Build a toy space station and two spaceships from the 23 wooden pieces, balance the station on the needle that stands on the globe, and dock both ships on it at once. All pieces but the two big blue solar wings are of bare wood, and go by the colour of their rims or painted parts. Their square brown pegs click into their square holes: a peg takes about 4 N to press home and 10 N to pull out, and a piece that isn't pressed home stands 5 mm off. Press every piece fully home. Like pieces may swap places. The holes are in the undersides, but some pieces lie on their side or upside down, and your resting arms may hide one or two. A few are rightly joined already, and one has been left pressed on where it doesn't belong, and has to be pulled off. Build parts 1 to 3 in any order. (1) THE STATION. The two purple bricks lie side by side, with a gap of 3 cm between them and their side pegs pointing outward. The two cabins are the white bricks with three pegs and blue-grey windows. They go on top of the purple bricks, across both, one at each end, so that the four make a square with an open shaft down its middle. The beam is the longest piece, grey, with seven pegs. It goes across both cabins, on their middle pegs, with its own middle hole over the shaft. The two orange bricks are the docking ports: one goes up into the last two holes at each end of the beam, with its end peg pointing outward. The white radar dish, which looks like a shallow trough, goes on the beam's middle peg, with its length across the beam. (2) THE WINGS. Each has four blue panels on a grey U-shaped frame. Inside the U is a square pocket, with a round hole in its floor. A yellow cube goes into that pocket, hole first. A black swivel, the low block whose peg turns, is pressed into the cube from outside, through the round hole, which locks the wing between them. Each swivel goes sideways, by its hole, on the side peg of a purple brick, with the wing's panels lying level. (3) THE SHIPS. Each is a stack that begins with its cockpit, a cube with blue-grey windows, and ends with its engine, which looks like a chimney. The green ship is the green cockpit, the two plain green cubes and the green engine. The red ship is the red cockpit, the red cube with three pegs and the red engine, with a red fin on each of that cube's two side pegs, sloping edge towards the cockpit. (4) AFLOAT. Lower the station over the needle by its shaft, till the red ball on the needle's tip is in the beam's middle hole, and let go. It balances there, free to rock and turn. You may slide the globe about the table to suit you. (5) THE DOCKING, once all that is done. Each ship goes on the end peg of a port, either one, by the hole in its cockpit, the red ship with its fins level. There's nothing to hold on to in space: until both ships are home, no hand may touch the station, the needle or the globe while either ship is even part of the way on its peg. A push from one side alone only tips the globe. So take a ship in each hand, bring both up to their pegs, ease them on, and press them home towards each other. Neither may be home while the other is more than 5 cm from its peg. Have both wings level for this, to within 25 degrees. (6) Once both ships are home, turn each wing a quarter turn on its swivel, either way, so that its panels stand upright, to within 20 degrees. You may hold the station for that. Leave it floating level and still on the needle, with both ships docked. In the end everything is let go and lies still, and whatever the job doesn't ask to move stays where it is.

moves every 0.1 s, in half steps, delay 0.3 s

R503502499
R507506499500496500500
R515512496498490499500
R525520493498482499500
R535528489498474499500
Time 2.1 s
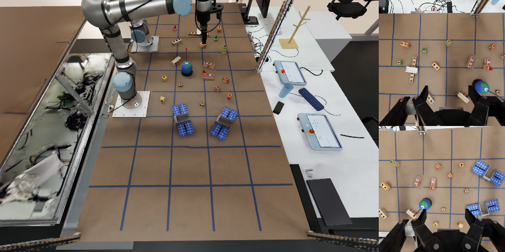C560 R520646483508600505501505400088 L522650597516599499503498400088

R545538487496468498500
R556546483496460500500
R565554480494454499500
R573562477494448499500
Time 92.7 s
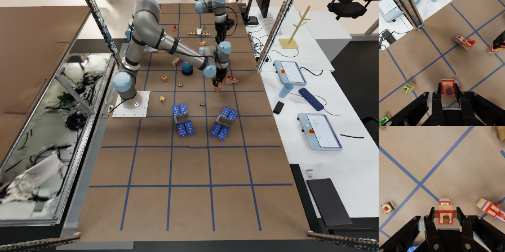C560 R554730473501600499572500569054 L563697544520597487442501419031

R497506501
R497508501
R497510501
R497512501
R497512501498500499490
R496514500
R496512500
R497512503
R497512503
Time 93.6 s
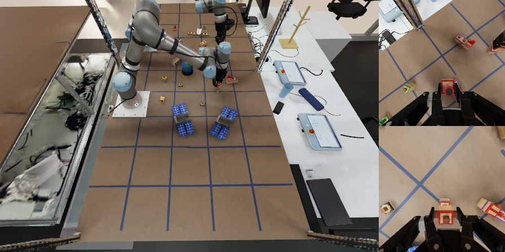C560 R554731473501600499572500569054 L563697544520597487442501419031

R497510501
R497510501
R497508501
R497508501
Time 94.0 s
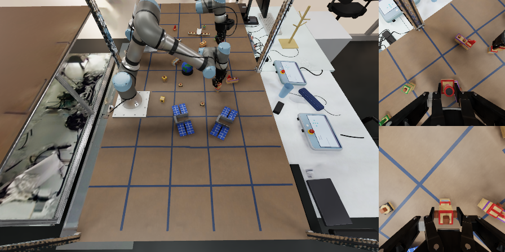C560 R554732473501600498572500569054 L563697544520597487442501419031

R497508501
R497508501
R497508501
R499508502
R499506502
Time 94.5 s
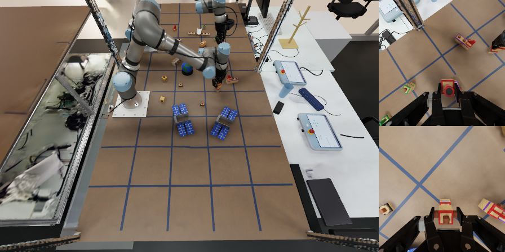C560 R554732473501600498572500569054 L563697544520597487442501419031

R500506500
hold
hold
R500502500
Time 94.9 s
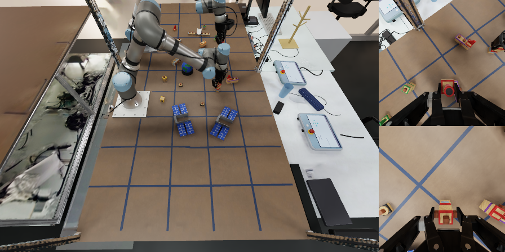C560 R554733473501600498572500569054 L563697544520597487442501419031

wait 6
R500502500
R500504500
R500506500
R500508500
R500508500
R500508500
R500506500
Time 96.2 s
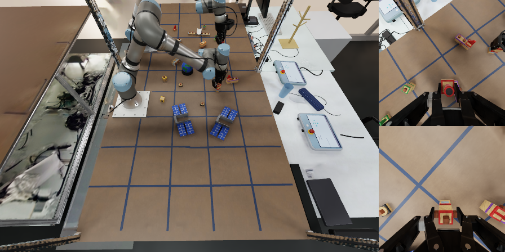C560 R554734473501600498572500569054 L563697544520597487442501419031

R500506500
R500504500
R500504500
hold
